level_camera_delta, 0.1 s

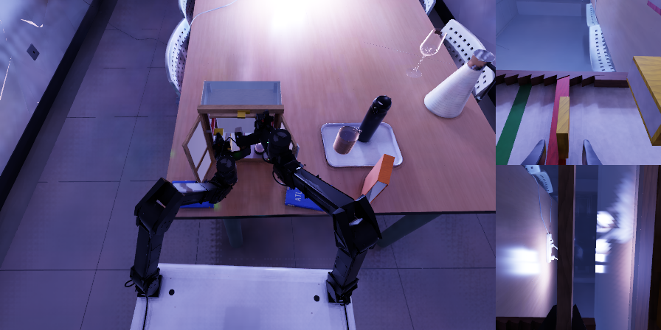R 18 682 600, -33 1 95, 1 -100 1, 7. L -123 806 593, -24 0 97, 0 100 0, 24. Camera 962, -2 86 51, 100 2 0

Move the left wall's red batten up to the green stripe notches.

R500497500501500500493 L498498509500500500499
